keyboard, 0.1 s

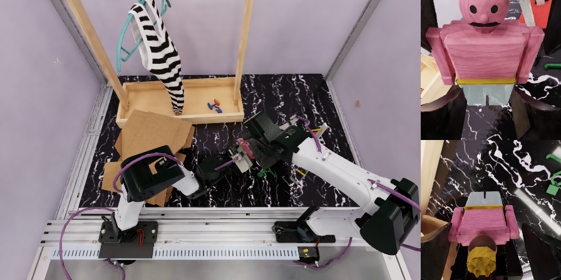R 136 691 377, 3 83 56, 54 45 -71, 87. L 113 756 401, 79 2 61, 54 46 -71, 54. Camera 853, -1 86 51, 100 2 0

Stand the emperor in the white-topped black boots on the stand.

R> x2 L> x40
